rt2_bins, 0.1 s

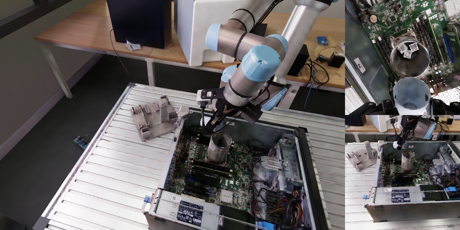R 296 -64 190, -12 -25 -96, 91 -41 -1, 46. Camera 766 -83 725, -66 -18 -73, -26 97 0

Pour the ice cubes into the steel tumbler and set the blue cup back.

0 128 127 130 140 122 131 168
